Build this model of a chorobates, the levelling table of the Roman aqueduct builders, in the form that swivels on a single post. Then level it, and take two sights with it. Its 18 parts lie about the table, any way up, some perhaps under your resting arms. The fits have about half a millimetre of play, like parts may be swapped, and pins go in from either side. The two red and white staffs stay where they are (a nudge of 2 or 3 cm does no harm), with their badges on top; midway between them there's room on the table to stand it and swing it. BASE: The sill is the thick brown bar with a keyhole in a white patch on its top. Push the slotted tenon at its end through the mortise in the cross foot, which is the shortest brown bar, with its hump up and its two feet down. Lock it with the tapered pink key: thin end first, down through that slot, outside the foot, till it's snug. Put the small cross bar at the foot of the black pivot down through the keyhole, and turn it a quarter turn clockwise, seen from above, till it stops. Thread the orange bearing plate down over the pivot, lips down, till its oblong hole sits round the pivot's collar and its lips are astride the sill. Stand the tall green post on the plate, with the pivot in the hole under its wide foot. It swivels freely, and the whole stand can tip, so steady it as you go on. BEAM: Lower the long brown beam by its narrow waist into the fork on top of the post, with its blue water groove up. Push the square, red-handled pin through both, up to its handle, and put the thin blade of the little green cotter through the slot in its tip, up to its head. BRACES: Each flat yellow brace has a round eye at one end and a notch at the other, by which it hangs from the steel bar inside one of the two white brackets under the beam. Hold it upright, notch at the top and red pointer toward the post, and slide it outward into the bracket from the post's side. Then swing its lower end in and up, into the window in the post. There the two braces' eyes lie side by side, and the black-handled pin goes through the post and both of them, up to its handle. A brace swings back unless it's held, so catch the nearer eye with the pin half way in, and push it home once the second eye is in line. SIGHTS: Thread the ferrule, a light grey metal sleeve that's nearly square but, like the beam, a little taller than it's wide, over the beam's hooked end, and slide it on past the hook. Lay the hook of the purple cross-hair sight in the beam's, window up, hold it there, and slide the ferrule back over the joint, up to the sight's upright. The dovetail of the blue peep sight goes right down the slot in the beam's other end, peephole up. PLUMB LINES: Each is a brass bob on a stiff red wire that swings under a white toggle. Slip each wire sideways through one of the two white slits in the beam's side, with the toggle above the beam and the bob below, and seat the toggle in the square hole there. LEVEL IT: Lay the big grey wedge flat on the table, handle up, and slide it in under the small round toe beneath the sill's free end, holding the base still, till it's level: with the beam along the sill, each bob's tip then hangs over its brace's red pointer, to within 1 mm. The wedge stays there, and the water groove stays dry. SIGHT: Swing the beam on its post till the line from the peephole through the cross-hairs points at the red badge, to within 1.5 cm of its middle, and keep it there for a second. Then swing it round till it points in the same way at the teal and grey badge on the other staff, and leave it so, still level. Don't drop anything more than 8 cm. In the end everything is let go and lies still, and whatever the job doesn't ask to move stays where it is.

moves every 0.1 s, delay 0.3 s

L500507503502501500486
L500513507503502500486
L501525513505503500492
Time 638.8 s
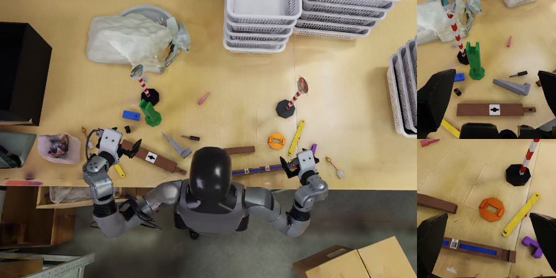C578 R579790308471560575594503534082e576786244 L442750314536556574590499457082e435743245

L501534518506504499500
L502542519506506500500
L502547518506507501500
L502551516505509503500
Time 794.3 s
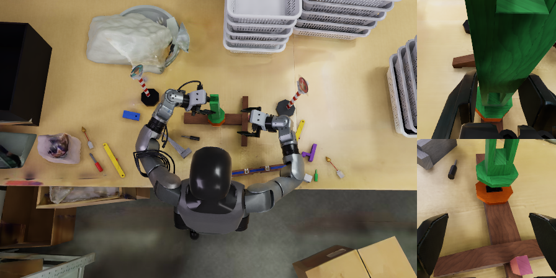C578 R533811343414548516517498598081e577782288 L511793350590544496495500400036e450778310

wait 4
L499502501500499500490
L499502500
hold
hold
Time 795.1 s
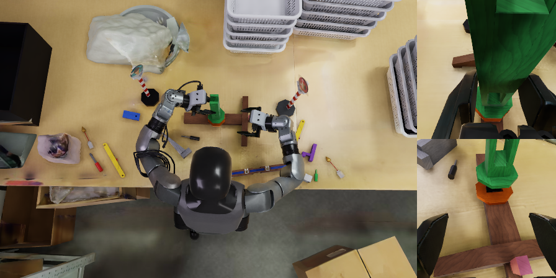C578 R533811343414548516517498598081e577782288 L511793350590544496495499400036e450778310

L499498501
L499499501
hold
hold
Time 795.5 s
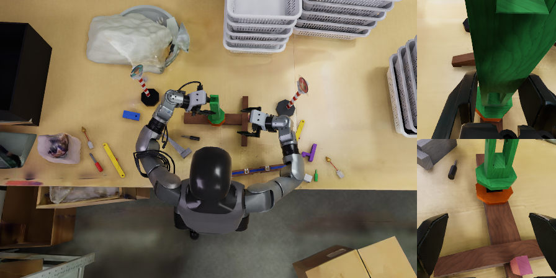C578 R533811343414548516517499598081e577782288 L511794350590544496496499400036e450779309

L499501501
L500503501
L500505501
L500506501
L500505500
L500503500
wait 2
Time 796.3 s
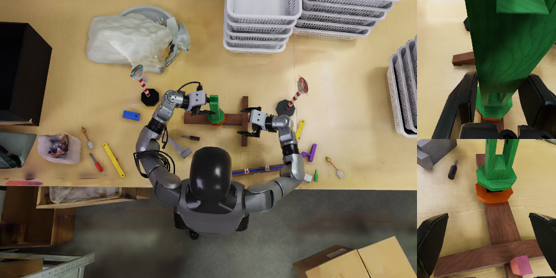C578 R533811343414548516517499598081e577782288 L510795350590544496496500400036e450779309

hold
L501505500
L501510500
L501508500
L501508500
L501508500
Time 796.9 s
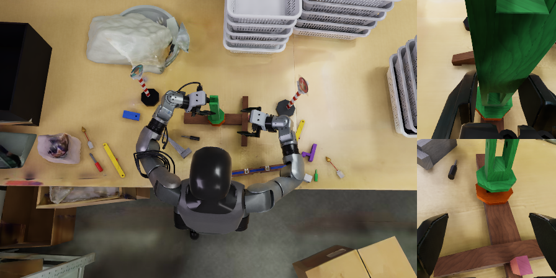C578 R533811343414548516517499598081e577782288 L510796350590544496496500400036e450780309

L501508500
L501508500
L501508500
L501509500
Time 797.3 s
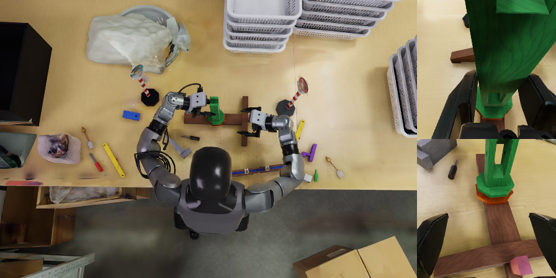C578 R533811343414548516517499598081e577782288 L511799350590544496496500400036e451781309

L500506500
L500503500
L500502500
L500502500
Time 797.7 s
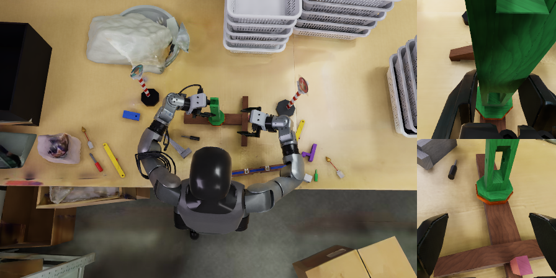C578 R533811343414548516517499598081e577782288 L511802350590544496496500400036e451782308

L500502500
L500502500
L500502500
L500502500
L500502500
L500502500
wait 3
L500501500500500500526
L500500500500500500526
L500500499500500500521
L500497499
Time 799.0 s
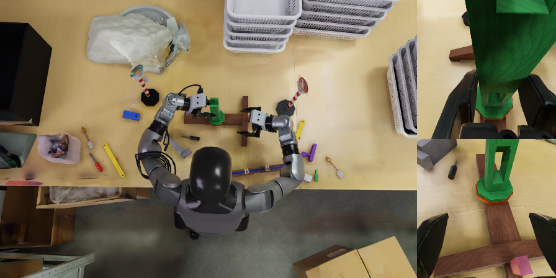C578 R533811343414548516517499598081e577782288 L511802350590544496496500400037e451782308

L500497499
L500497499
L500497499
L500497499
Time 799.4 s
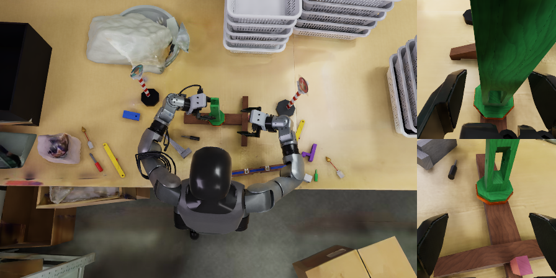C578 R533811343414548516517499598081e577782288 L511803350590544497497500400060e451783308

L500497499
L500497499
L500497499
L500497500
L500498500
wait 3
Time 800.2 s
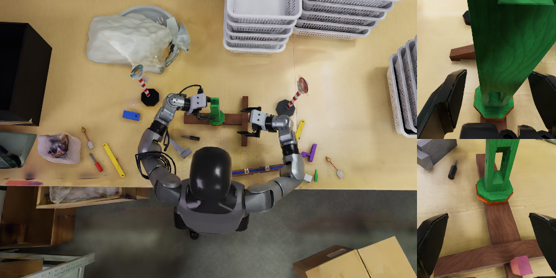C578 R533811343414548516517499599081e577782288 L511802350590544497497500400060e451783308

hold
R503501493501499498479
R506503486501499497479
R512506475502498494488
R517505470504498492500
R521506459504494489500
R524507453504492488500
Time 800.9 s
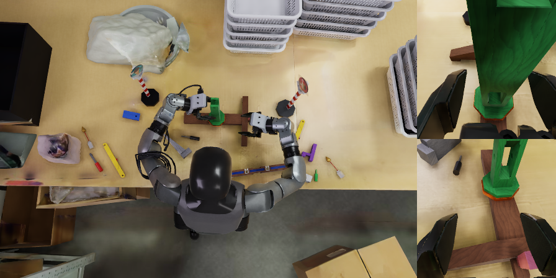C578 R535813339415550514516498599061e579781285 L511802350590544497497500400060e451782308

R528508447502489488500
R532508446501487488500
R533505453501487490500
R531505459500488492500
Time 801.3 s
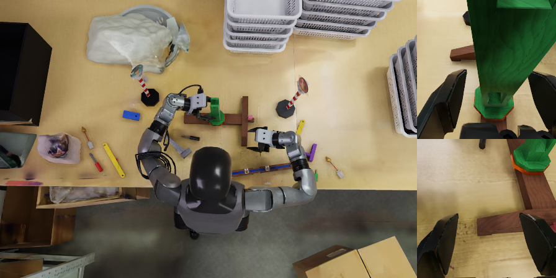C578 R543817323421560510509496599060e585776273 L511802350590544497497500400060e451782308

R528503470499491495500
R526503476498493496500
R521502482498495497500
R518502485498496497500
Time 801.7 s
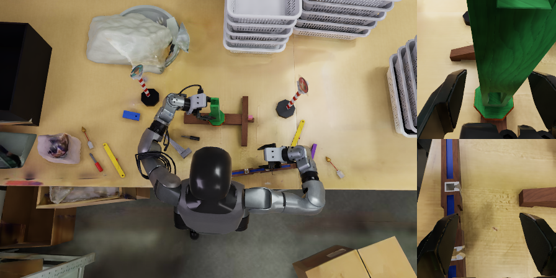C578 R554819306427568498494496600060e589769264 L511802350590544497497500400060e451782308

R514502488498498497500
R512502490498499498500
R510502492
R508501495e501491504
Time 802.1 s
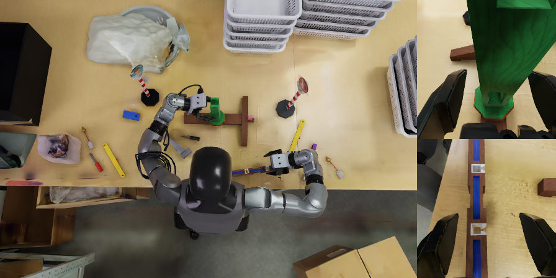C578 R560819301429570492487498599060e589768262 L511802350590544497497500400060e451782308

R505501496e501491504
R503502495
R502503496
R503502497
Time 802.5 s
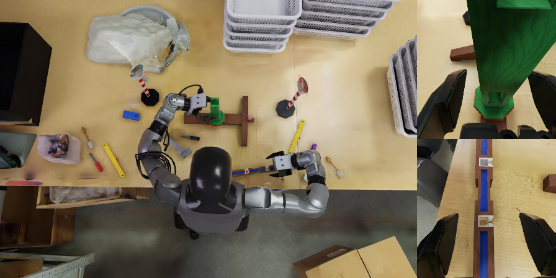C578 R562819299430571491485498599060e589767263 L511802350590544497497500400060e451782308

R504502497
R504502497
R504502497
R503502497
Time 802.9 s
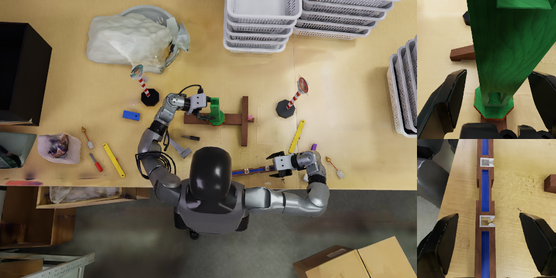C578 R562819299430571491485498599060e589765263 L511802350590544497497500400060e451782308

R503502497
R503502497
R503502497
R503502497
R503502497
R501509496498501498487
R498516495497501498487
R497522494497501498493
R497524494497501498500
